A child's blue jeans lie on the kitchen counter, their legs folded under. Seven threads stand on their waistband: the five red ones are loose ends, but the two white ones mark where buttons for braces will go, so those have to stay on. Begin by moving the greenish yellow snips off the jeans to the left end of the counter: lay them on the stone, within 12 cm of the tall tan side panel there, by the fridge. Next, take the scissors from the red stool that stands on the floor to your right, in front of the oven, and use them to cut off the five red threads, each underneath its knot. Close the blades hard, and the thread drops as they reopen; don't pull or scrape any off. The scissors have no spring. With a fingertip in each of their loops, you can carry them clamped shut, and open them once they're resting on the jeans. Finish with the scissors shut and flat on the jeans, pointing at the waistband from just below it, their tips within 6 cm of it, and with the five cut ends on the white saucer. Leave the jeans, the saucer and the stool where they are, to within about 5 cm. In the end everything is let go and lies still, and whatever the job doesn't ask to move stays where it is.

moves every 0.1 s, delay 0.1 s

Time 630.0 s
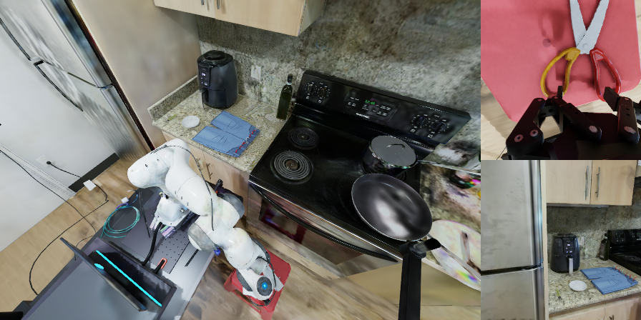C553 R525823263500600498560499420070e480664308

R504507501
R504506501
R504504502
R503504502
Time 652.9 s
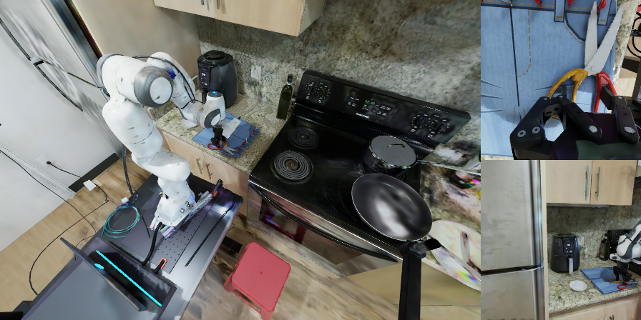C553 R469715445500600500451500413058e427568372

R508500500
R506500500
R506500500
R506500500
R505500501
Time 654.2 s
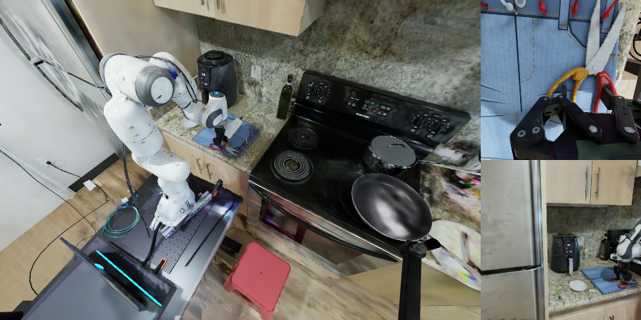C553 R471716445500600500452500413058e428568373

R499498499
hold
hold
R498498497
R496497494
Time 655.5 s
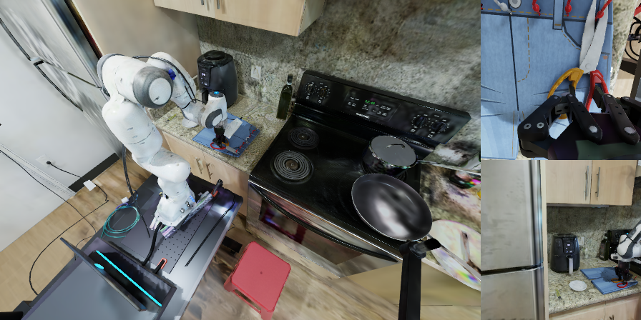C553 R471715443499600499451499413035e428568372

R499500499501500499509
R499500500501500499527
R500500501501500499521
R500500501501500499515
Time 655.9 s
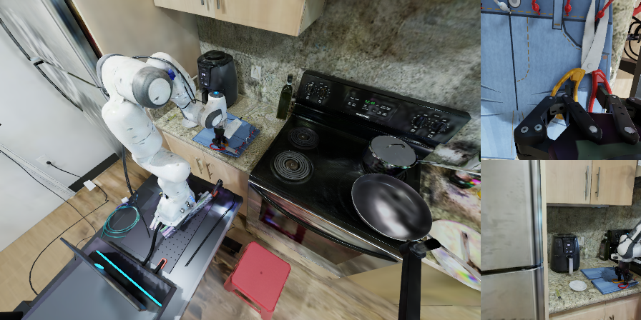C553 R470715443499600499451499413051e427568372

R500500501501501499505
hold
hold
hold
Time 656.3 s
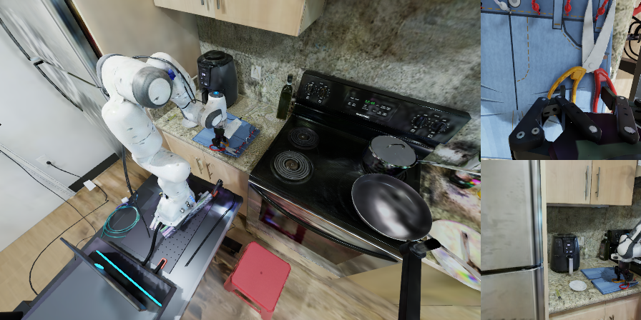C553 R470715443499600499451499413062e427568372

hold
hold
hold
hold
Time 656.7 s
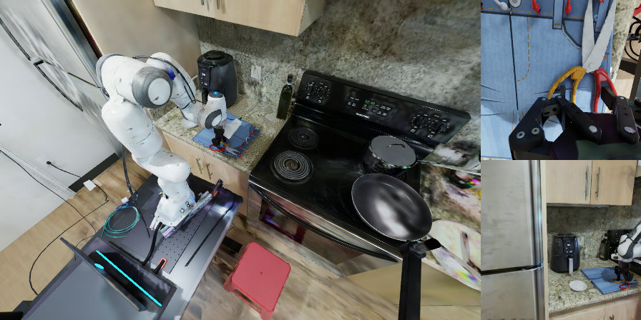C553 R470715443500600500451499413062e427568371

hold
hold
hold
hold
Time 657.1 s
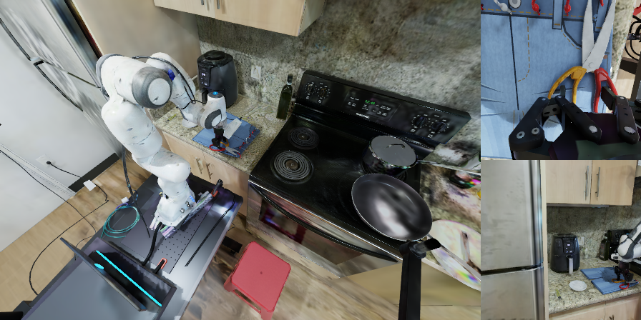C553 R470715443500600500451500413062e427568371

hold
hold
R500499500500499500478
R500497500500499500478
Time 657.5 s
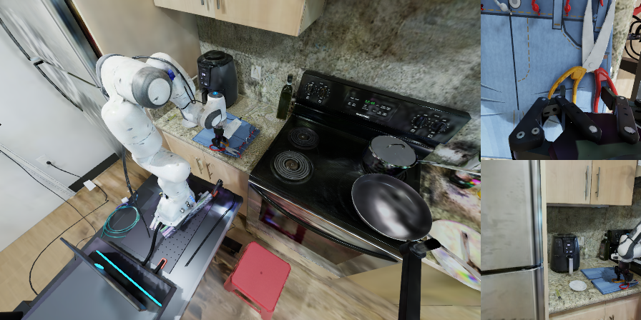C553 R470715443500600500451500413061e427568371

R500497500500500501460
R500498500500500501460
R499499499500500501462
R499499499499500501473
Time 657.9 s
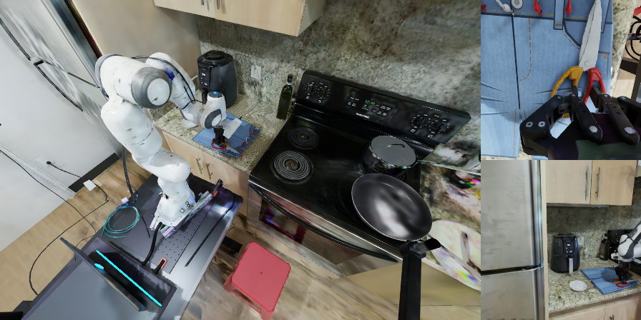C553 R470715443500600500451501413027e427568371

R499499499499500501475
R499499499499500501475
R499499499499500501475
hold
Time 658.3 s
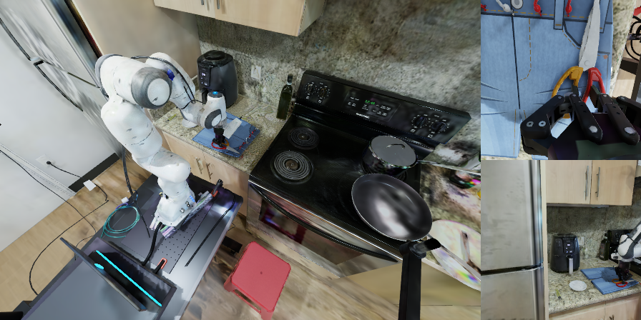C553 R470715443500600500451500413026e427568371

hold
hold
hold
hold
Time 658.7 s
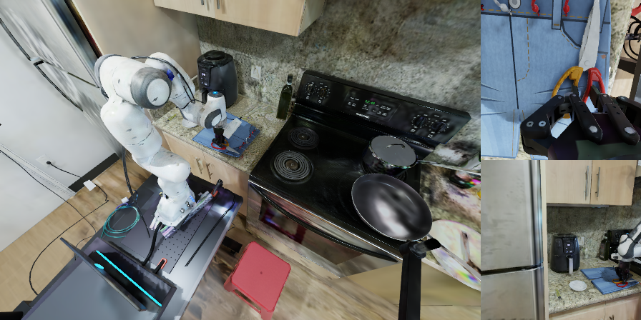C553 R470714443500600500451499413026e427568371

hold
hold
hold
hold
hold
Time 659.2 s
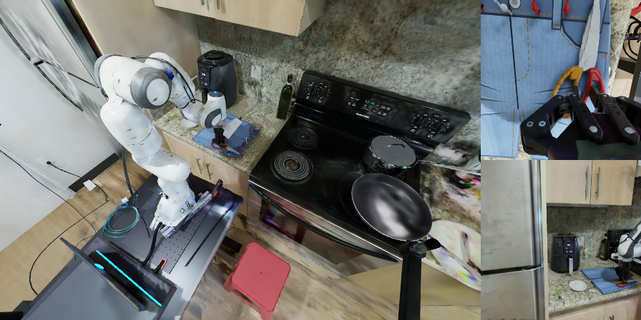C553 R470714443500600499451499413026e427568371

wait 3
R490499506
R480497513
R474497524
R472498532
R489499538
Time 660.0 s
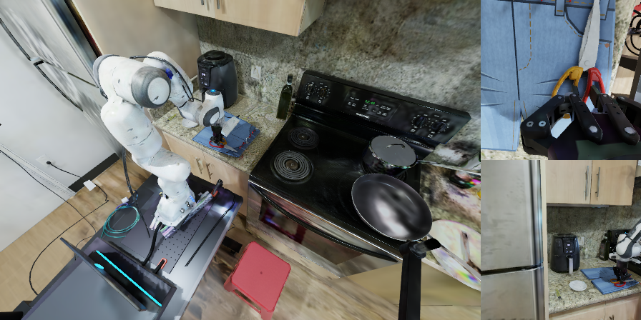C553 R466713447499600500452500412026e426568371

R505502539
R512506531
R510509520
R505510510
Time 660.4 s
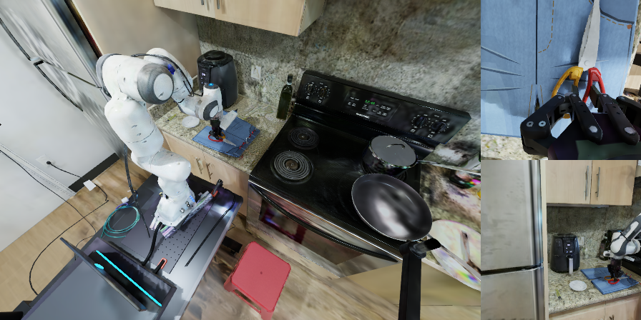C553 R465711456500600501452501412026e427569375

R503508504
R502506502
R501507501500502500514
R501510501500502500510
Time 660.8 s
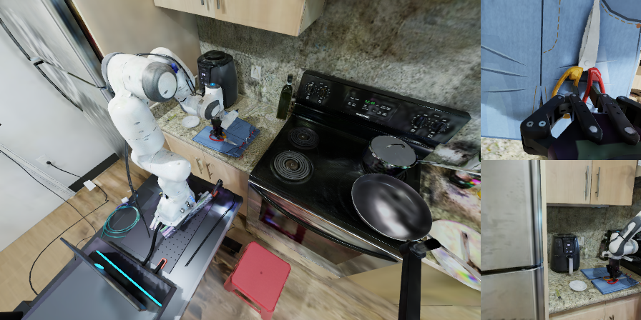C553 R466713458499600500452500412026e428569378

R501509501500502500510
R502508502
R502507502500501499522
R502506502500501499522
